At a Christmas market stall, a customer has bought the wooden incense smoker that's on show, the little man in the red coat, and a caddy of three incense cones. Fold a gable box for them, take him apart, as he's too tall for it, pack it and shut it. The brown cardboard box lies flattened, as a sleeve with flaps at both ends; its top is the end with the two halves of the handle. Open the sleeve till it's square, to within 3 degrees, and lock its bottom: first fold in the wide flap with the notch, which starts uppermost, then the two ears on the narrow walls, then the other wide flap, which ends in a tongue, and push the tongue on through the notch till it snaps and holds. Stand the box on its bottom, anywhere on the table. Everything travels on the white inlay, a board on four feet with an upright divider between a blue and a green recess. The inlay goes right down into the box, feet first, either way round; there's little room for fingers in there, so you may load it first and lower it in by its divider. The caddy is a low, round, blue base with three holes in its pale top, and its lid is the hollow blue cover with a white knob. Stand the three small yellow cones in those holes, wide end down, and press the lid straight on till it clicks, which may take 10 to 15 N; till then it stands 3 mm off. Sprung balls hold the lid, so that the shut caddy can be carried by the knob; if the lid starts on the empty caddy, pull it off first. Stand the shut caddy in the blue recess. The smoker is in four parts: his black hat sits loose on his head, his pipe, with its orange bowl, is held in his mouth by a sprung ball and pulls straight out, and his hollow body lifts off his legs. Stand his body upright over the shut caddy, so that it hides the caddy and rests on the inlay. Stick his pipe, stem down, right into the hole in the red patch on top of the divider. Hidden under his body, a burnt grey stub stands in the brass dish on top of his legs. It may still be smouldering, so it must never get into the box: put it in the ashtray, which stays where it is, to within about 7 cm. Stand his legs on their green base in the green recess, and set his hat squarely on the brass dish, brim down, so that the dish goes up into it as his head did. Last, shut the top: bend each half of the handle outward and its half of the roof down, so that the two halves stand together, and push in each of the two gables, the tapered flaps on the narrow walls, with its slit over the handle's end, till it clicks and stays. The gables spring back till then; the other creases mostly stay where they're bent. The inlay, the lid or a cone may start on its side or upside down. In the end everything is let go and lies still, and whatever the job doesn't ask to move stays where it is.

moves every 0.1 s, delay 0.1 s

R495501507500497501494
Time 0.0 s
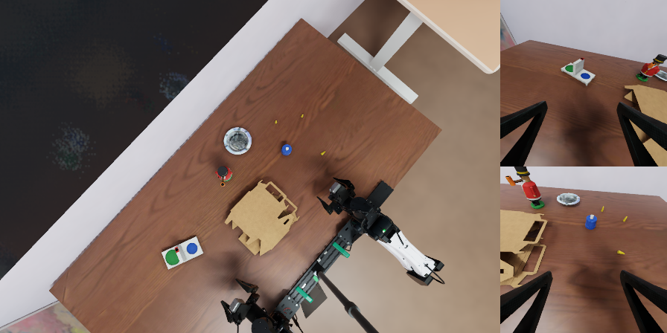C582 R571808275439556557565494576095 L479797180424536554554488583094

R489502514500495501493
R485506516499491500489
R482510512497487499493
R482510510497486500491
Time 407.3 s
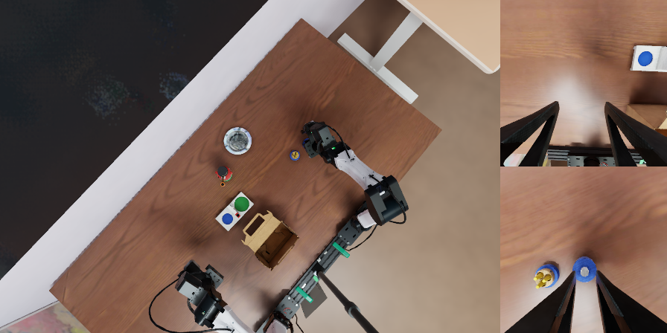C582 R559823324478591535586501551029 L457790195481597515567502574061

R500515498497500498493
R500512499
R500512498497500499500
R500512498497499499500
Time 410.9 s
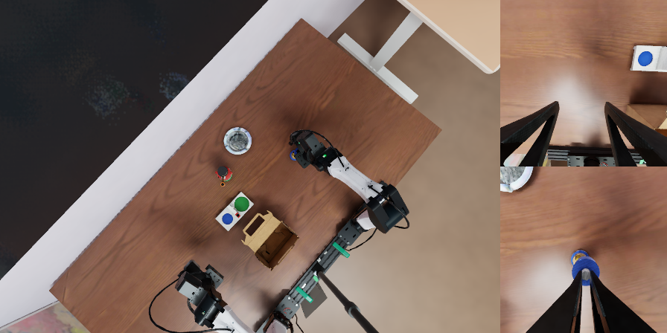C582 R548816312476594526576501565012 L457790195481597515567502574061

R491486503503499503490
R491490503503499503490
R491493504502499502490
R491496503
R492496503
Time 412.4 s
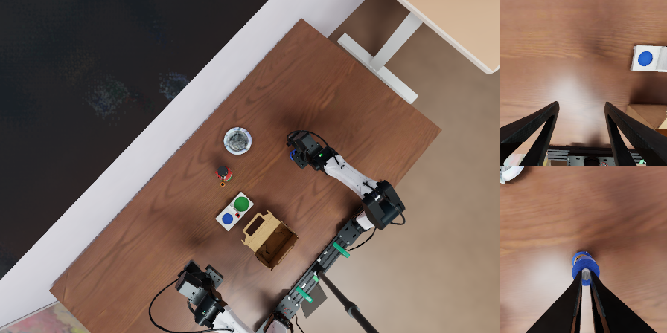C582 R546819311477594524575501566012 L457790195481597515567502574061

R495490503502500502490
R496492502
R498494501
R500496500
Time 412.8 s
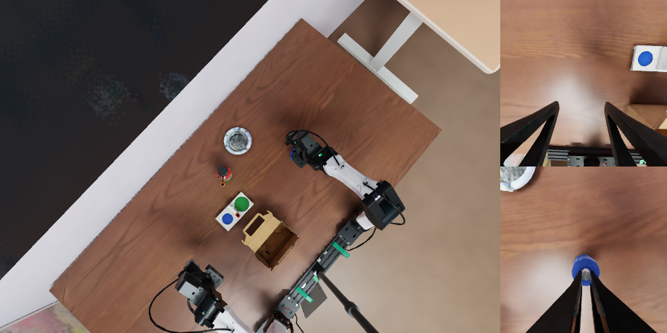C582 R545818312476594525575501566012 L457790195481597515567502574061

R500497500
R501498500
hold
hold
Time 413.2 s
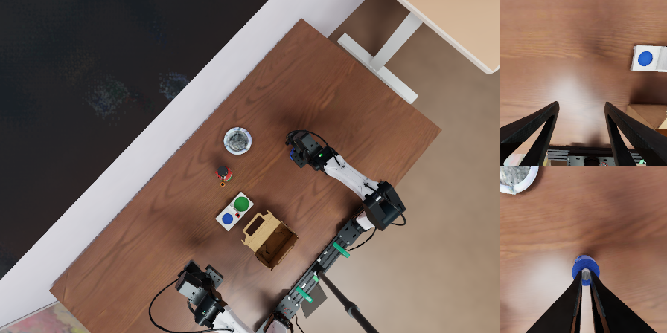C582 R545817312475593526575501566012 L457790195481597515567502574061

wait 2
R500501499
R499502498
R499504498499499499490
R499507498
R499509498
R499511498498500498490
R500513498498500498490
R500515498497500497490
R501515498497500497490
R500514498497500498490
R500513499498500498490
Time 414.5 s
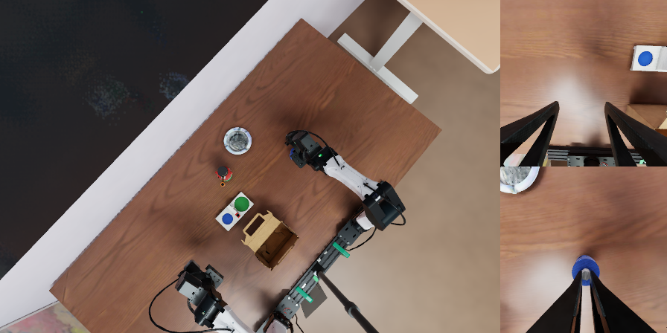C582 R544817312475593526575501566012 L457790195481597515567502574061

R500513499498500498490
R500513499498500498490
R501511498
R501506499
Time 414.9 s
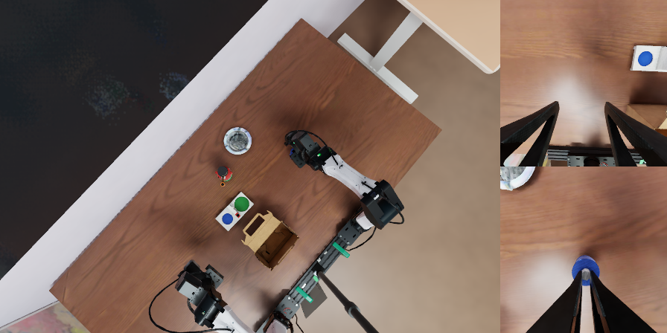C582 R544819312476594525575501566012 L457790195481597515567502574061

R501503499
R501503499
R501503499
R501502499
R501502499
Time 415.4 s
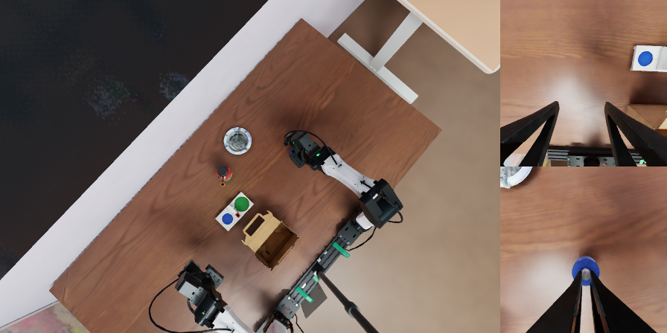C582 R544820312477594524575501567012 L457790195481597515567502574061

R501502499
R501502499
R502501499
R501501499
R501501499
R501501499
R501501499
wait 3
R501501500
R501502499499500499490
R500503500
R500504500
R500503500
R500502500
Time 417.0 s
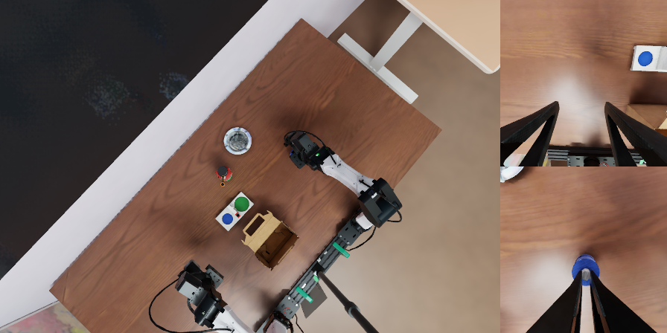C582 R544821312478595523575501566012 L457790195481597515567502574061

R500503500499500499490
R501504500
R500504500
R500502501
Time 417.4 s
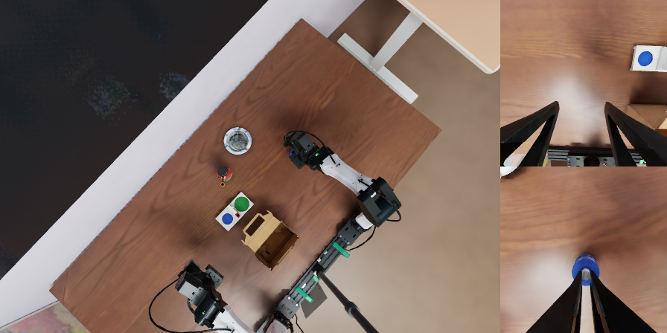C582 R545822311478595523575501566012 L457790195481597515567502574061

R500502501
R500503501
R500503501
R500503500
R500503500
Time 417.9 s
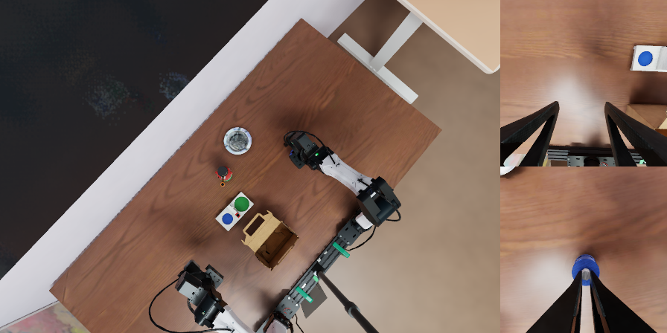C582 R544823312478595523575501566012 L457790195481597515567502574061

R500503500
R500503500
R500503500
R500503500
R500503500
R501503500
R500503500
R507512494497500497490
R513521487495500496490
R517527483494500495490
R520530480493500493490
R523535476491500492490
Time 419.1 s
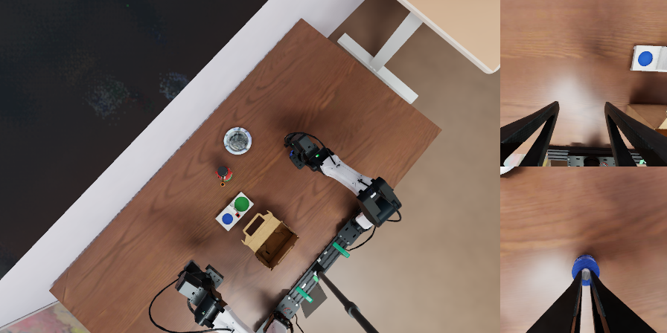C582 R545824311477594524575501566012 L457790195481597515567502574061

R526540473489500490490
R527542472488500489490
R526541472487500489490
R527541472487500488490
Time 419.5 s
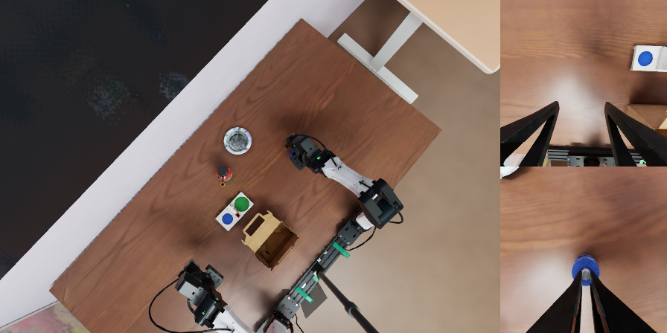C582 R545824311475593526575501567012 L457790195481597515567502574061

R528542471486500488490
R529544469486500487490
R531546468485500487490
R532548466484500486490
R533550465484500485490
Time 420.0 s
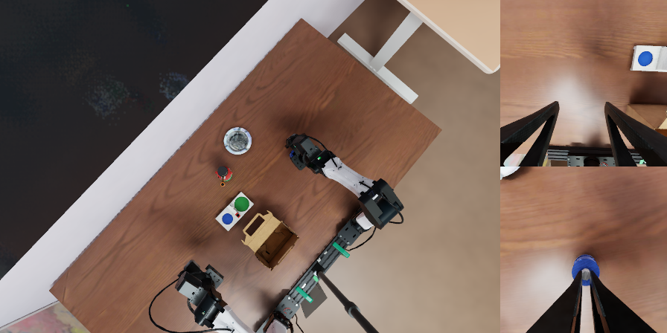C582 R545824311475593526575501567012 L457790195481597515567502574061

R533550464483500485490
R534550464483500485490
R533550465484500485490
R533550465484500485490
R534550465483500485490
R534550464483500485490
R533550465484500485490
R533550464484500485490
R534550464483500485490
R534550465483500485490
R533550465484500485490
R525538475487500489490
R516526485491500492490
R509514492494500495490
R504504497497500498490
R502502499498500499490
R501499501499500499490
R501495500499500500490
R501491500
R501484500501500501490
R500477500503500503490
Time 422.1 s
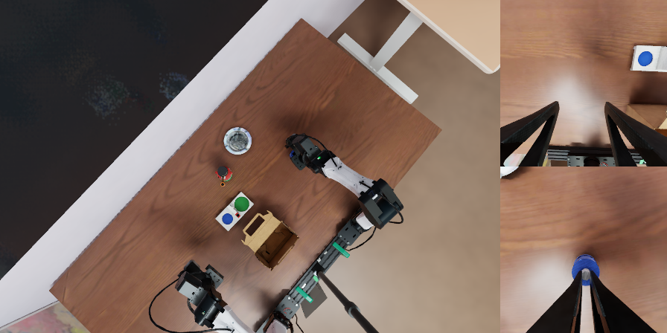C582 R545824311475593526575501566012 L457790195481597515567502574061

R500471501504500504490
R499467502505500505490
R498470504506500505490
R497475504505500505490
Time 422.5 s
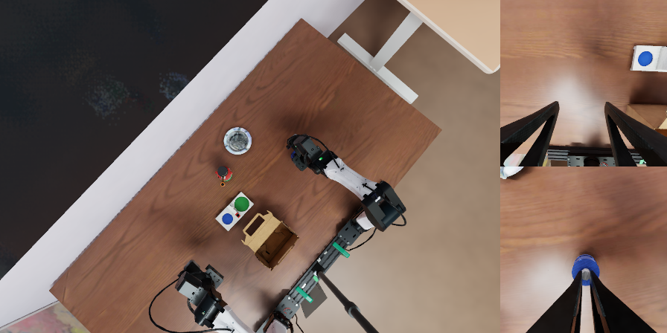C582 R546821310475593526575501566012 L457790195481597515567502574061

R498480504504500504490
R498482503503500503490
R498482503503500503490
R498482503503500503490
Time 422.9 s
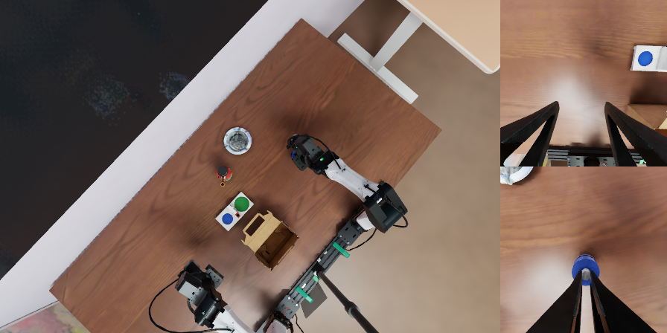C582 R546820310475593527575501567012 L457790195481597515567502574061

R498484504503500503490
R497488504502500502490
R498493503
R498495503
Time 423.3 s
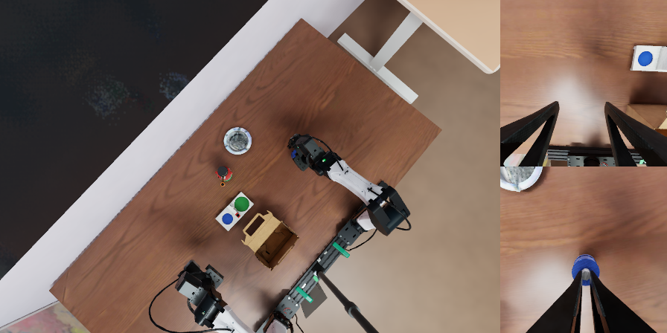C582 R546817310473592528575501567012 L457790195481597515567502574061

R497495504
R498496503
R499497502
hold
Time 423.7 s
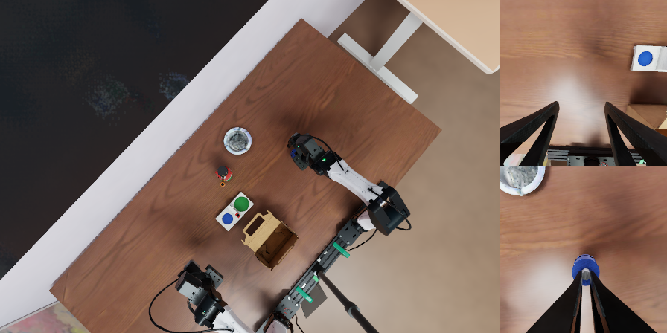C582 R545816311472592529575501567012 L457790195481597515567502574061

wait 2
R498494499
R497488497500499500490
R491471494501498501490
R486457490501497502490
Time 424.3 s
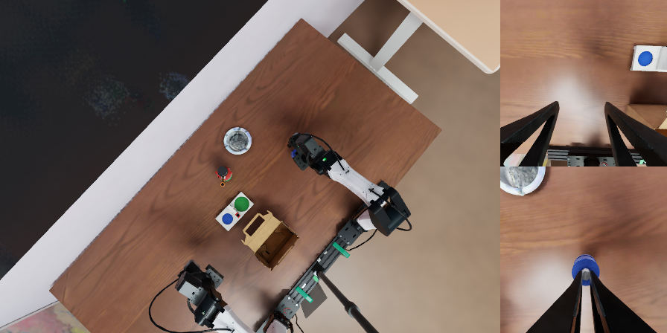C582 R546813310474592528575501566012 L457790195481597515567502574061

R477447484502496503490
R470444479502495503490
R464452471501495502490
R461459468501495501490
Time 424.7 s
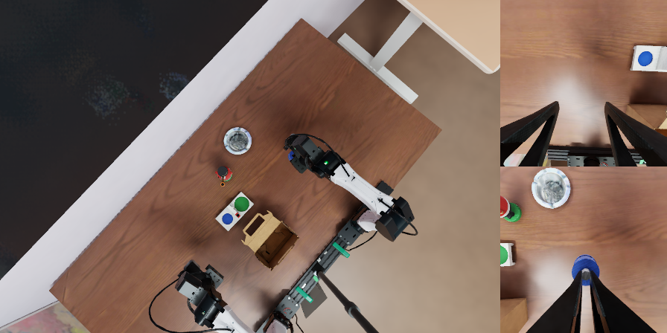C582 R539796304471592526570502571012 L457790195481597515567502574061

R463472468501496501490
R466482472501498500490
R470493474499499498490
R479502484499501497490
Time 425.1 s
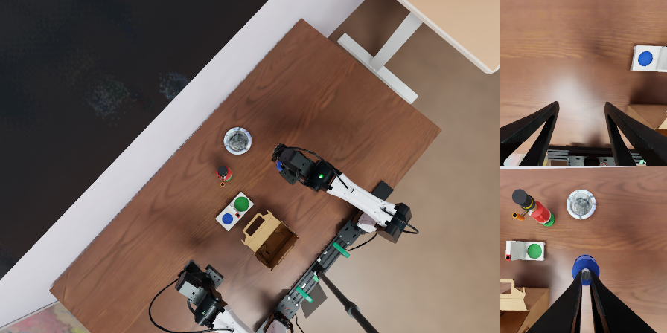C582 R527782293465590525564503577012 L457790195481597515567502574061

R478506484499501497490
R475507480499500496490
R468505474500498497490
R476508481500499497490
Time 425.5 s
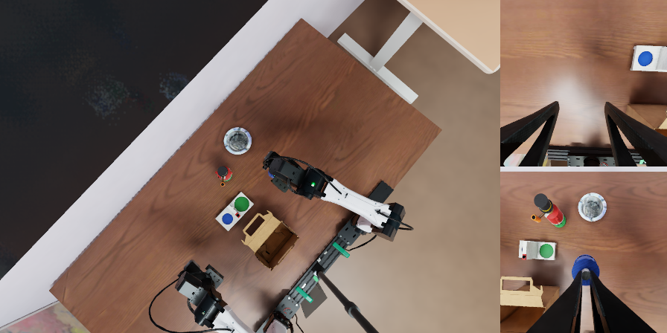C582 R519779286464590524562504579012 L457790195481597515567502574061

R478510482500500497490
R475511479500500496490
R468512474500499496490
R476513480500499496490
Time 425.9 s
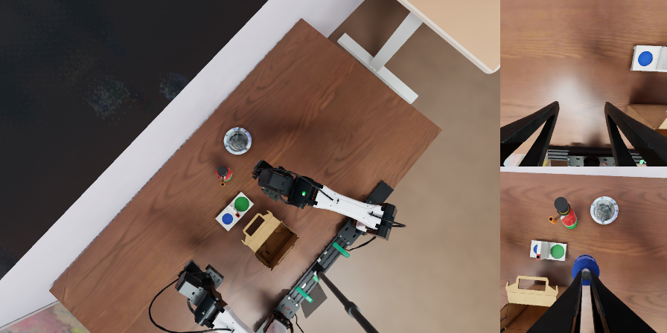C582 R511778278463590523559504581012 L457790195481597515567502574061

R477516481500500496490
R475516478500500497490
R468518474500499497490
R476518479500499496490
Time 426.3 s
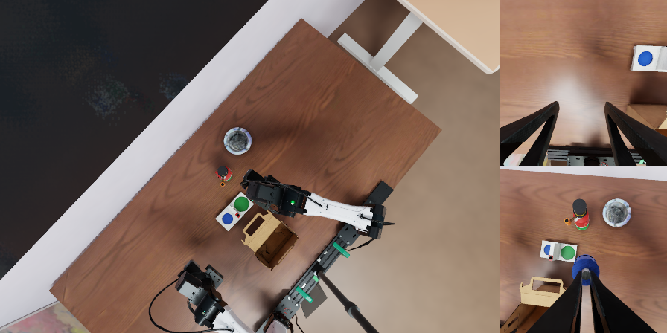C582 R502778271462590521556504583012 L457790195481597515567502574061

R477520480500499496490
R475521478501499496490
R469524474501498497490
R478524479501499496490
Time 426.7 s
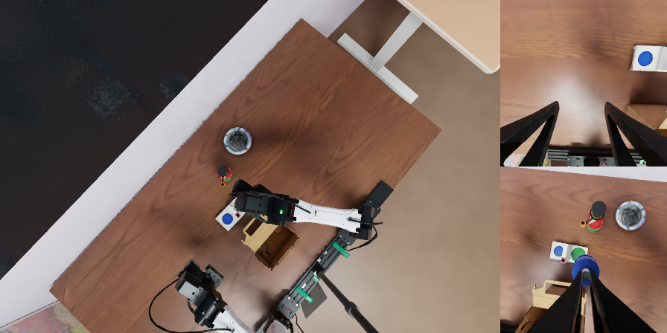C582 R494780263461590519553505585012 L457790195481597515567502574061

R478527480501499496490
R475526479501498497490
R470530476502498497490
R478528479501498497490
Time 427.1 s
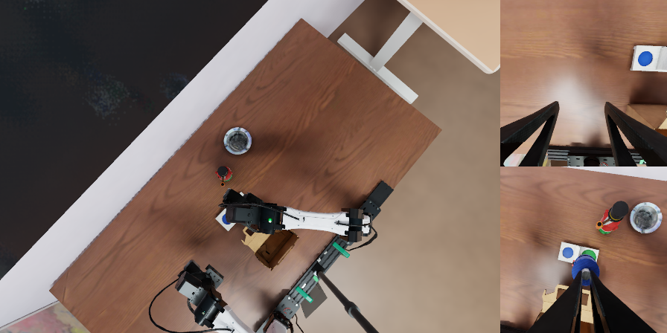C582 R487784256461590517550505587012 L457790195481597515567502574061

R479533480501498497490
R477535481501498498490
R476537481502498498490
R480545481502497496490
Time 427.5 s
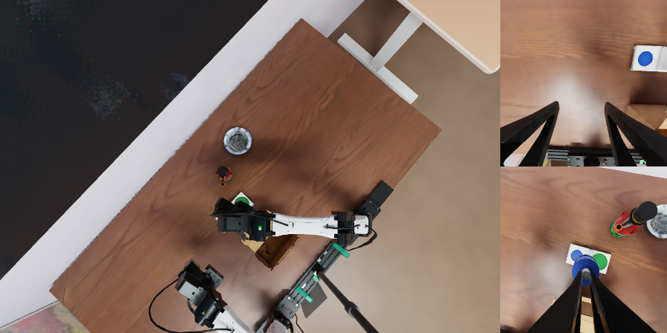C582 R480790249460590515546506589012 L457790195481597515567502574061

R483547482502497496490
R489537489501499497490
R495533493501499496490
R497531494502500495490
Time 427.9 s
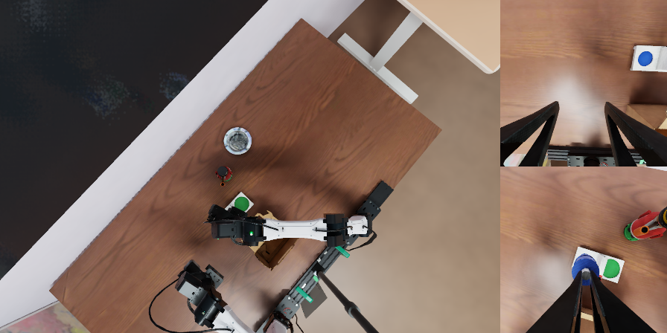C582 R474796245458590514543506590012 L457790195481597515567502574061

R499538494502500493490
R500544495502500492490
R500544496502500492490
R501542497502500492490
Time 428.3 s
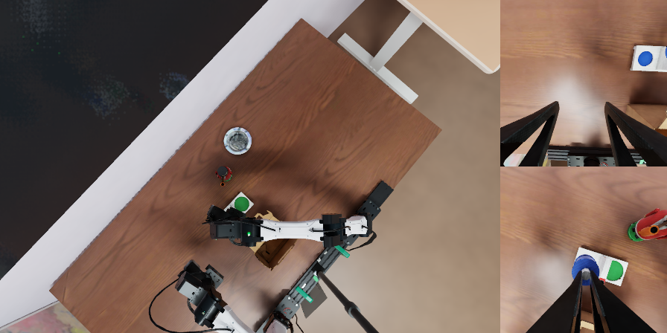C582 R473800244460590514543505590012 L457790195481597515567502574061

R503541497502500492490
R502536497502500493490
R503534497502500493490
R503534497502500493490
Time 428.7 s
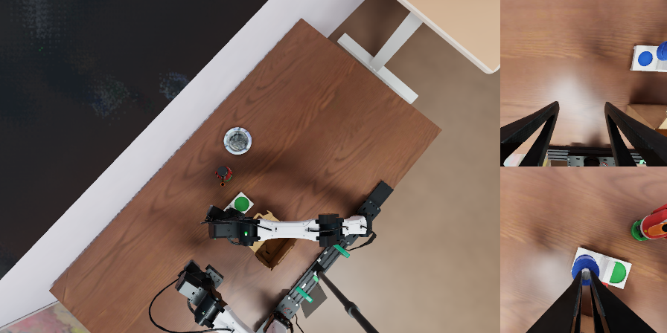C582 R473804244462591514543504590012 L457790195481597515567502574061

R503535497502500493490
R503534497502500494490
R503532497502500494490
R504532497502500494490
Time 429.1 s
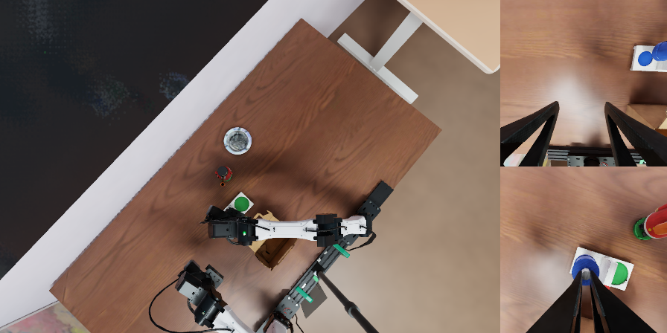C582 R472807244463592514543504590012 L457790195481597515567502574061

R505533497502500493490
R505532497502500493490
R505530497502500493490
R505528497502500494490
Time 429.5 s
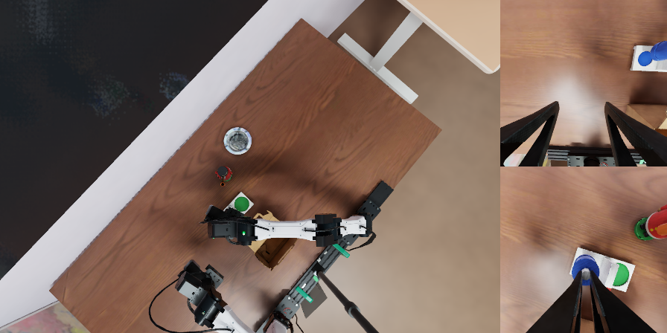C582 R472808244463592514543504590012 L457790195481597515567502574061

R505527497502500494490
R505526497502500494490
R505524498501500495490
R504516499501501497490
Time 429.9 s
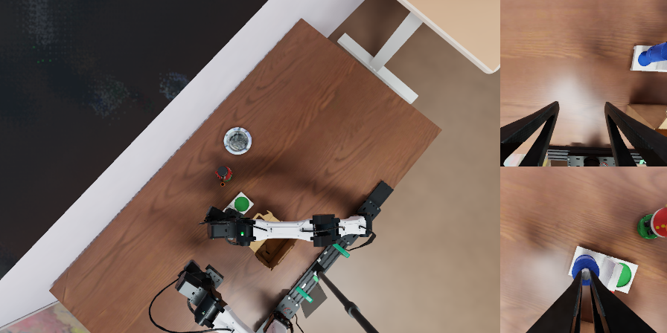C582 R473812244466593514543502590012 L457790195481597515567502574061

R503507500
hold
hold
hold
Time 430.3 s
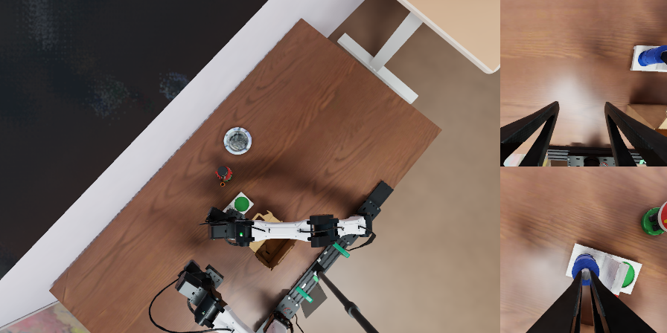C582 R474815243468593516543500590012 L457790195481597515567502574061

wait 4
R499499498
R499501497500499500490
R499503498
R499506499500499499490
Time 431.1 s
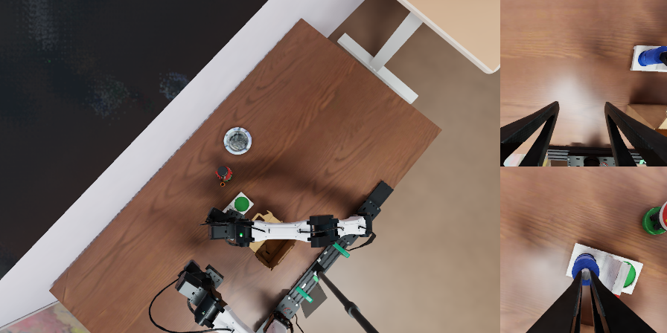C582 R473815243468593515543500590012 L457790195481597515567502574061

R500508500
R501511500
R501510500
R502509500500499497490
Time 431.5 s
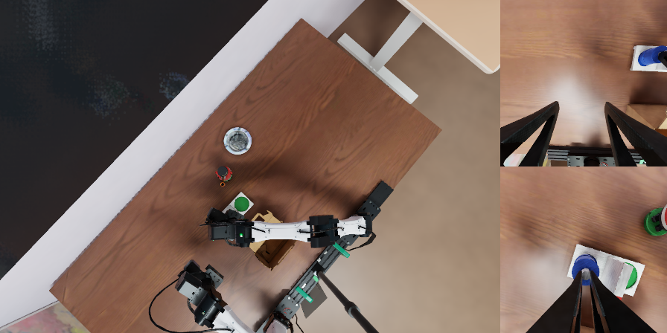C582 R473816243467593515543500590012 L457790195481597515567502574061

R501507500
R500506500
R500505500
R500503500
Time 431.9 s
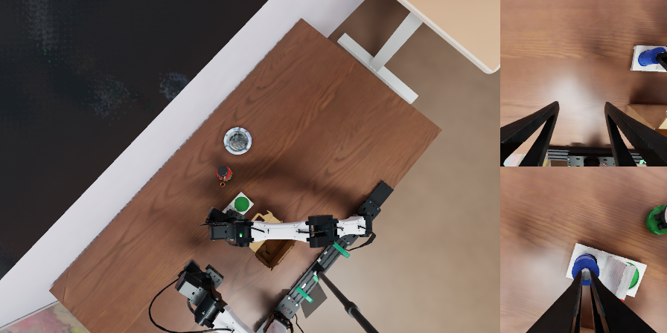C582 R473817243468594515543500590012 L457790195481597515567502574061

hold
R498498500
R497497500
R497497500
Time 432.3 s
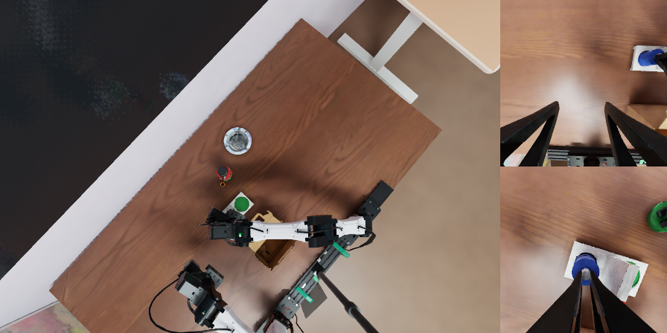C582 R474819243470594516543499590012 L457790195481597515567502574061

R498498500
hold
hold
hold
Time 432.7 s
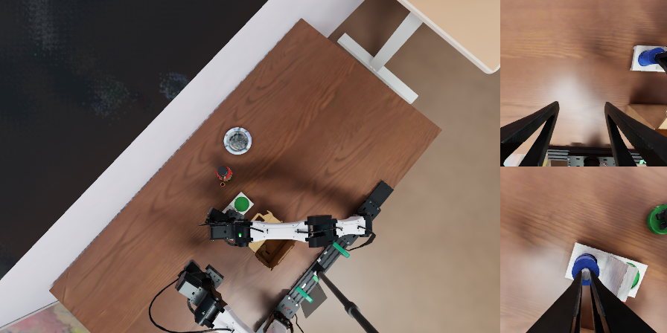C582 R473818243469594516543499590012 L457790195481597515567502574061

hold
R500501501500501500490
R500502501
R500504501
R501505500500501499490
R501505500
R500505500
R501507501500500498490
R501507501
R501508500
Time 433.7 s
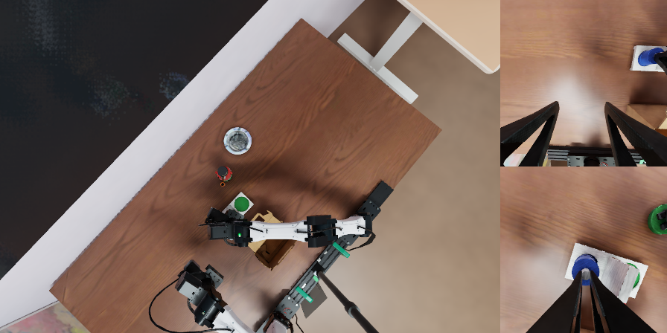C582 R473818243470594516542499591012 L457790195481597515567502574061

R501509500
R502509500
R502509500
R502509500
R502509500
R502509500
R502509500
R502509500
R502509500
R502508500
R503508500
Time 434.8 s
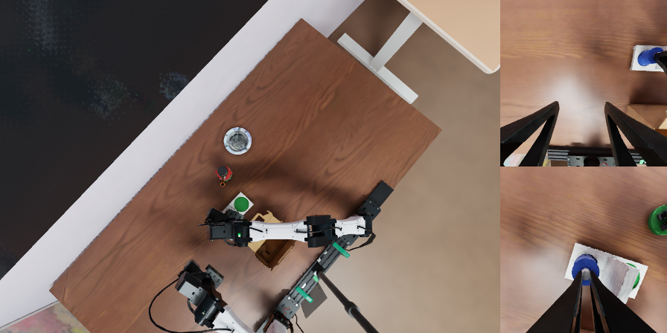C582 R473819243469594516542499591012 L457790195481597515567502574061

R503508500
R503509500
R504509501501501497490
R505509501501501497490
R505508502501501497490
R505508503501501497490
R506509503501501497490
R506509502501501496490
R507509502501501496490
R507509502501501496490
R506505502
R506505502501501497490
R506505502501501497490
R506505502501501497490
R506505502501501497490
R506505502501501497490
R506505502501501497490
R506505502501501497490
R506505502501501497490
R506505502501501497490
R506505502501501497490
R504502502500500499490
R501498501
R502499500500500500514
R501499500500500500514
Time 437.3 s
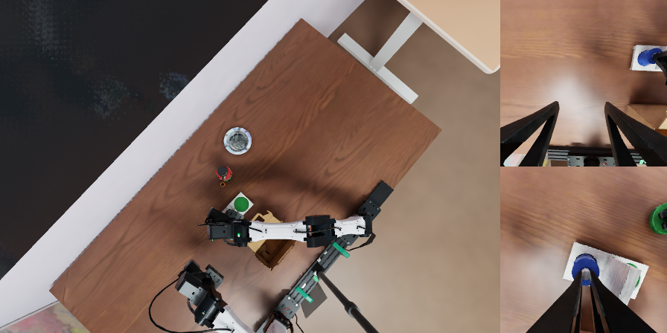C582 R473820243470594516543498590013 L457790195481597515567502574061

R502499500500500500511
R503497500
R502496500
R503496500
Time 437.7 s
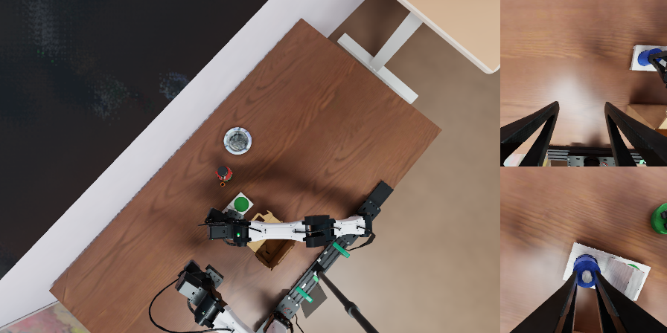C582 R473821243471594516543498590025 L457790195481597515567502574061

R503487500500500501500
R503479500500500503500
R502467500500500505500
R502455500500500507500
R501450503500500508500
R500447506500500509500
R501439515501499509509
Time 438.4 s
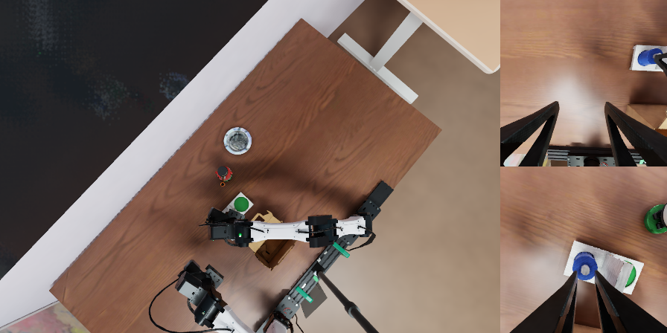C582 R474816243469594516542498591025 L457790195481597515567502574061

R502432523502499509509
R502425538503498513516
R497433531502498514512
R500432536503497515506
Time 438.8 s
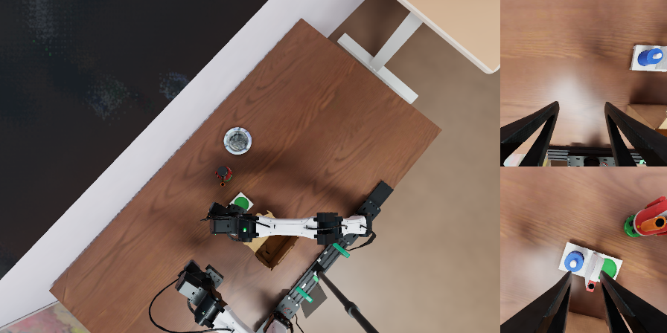C582 R476805250466593517542498591042 L457790195481597515567502574061

R504450537503496514515
R507462542504496513515
R512470545504496511507
R510475531503496508500
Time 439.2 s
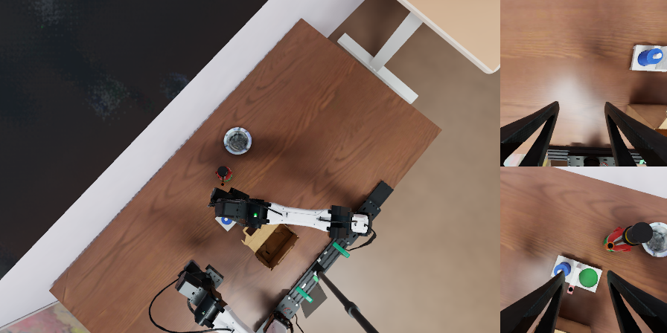C582 R476795263455587519540501592060 L457790195481597515567502574061

R509480527503495508511
R508481526503495509511
R509482527503496509505
R509480527503497508500
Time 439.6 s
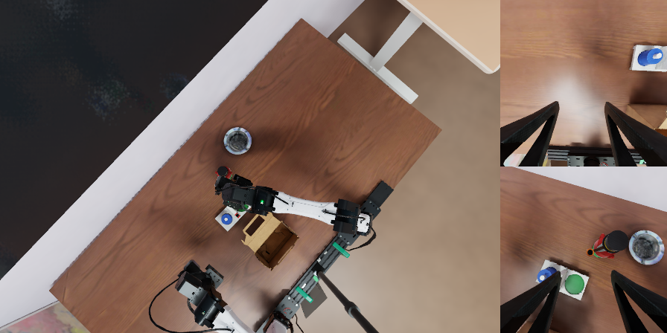C582 R478796273449584520537501593070 L457790195481597515567502574061

R507479521503497508500
R505477511502497507500
R505477509502497507500
R503477509502498507500
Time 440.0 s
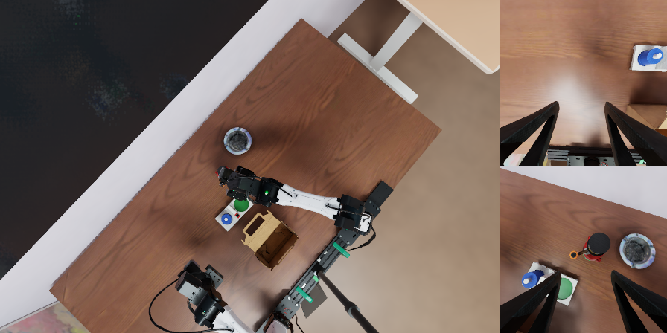C582 R480797280446582520536500593070 L457790195481597515567502574061

R504477510502498507500
R504478511502499507500
R504478510501499507500
R504477510501499507500
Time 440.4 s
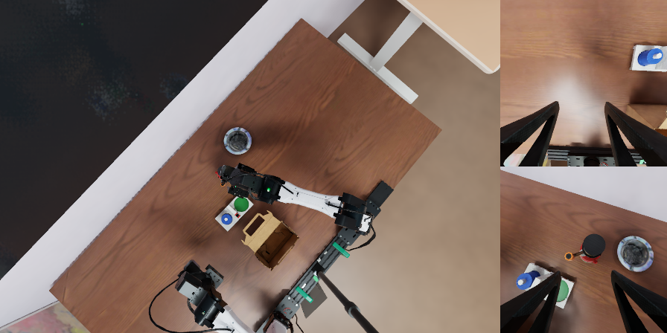C582 R480798283444580520534500594070 L457790195481597515567502574061

R504476509502499507500
R503475506502499506500
R502475503501499505500
R501475502501499505500
